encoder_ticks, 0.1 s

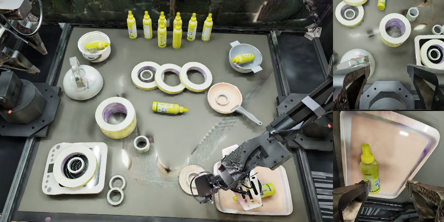R joints 35 20 13 6 82 18, -210 -229 62, 12 -39 -91, 96 29 1, 54. L joints 6 -62 40 -3 82 6, 9 322 267, -4 -52 -85, -100 -2 6, 55. Camera -368 2 730, 48 0 -88, 4 -100 2
2449,2272,2197,2120,2975,2250,54,2112,1340,2504,2012,2984,2115,55

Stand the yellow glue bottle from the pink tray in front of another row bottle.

2450,2273,2201,2122,2973,2246,55,2112,1340,2504,2012,2984,2115,55
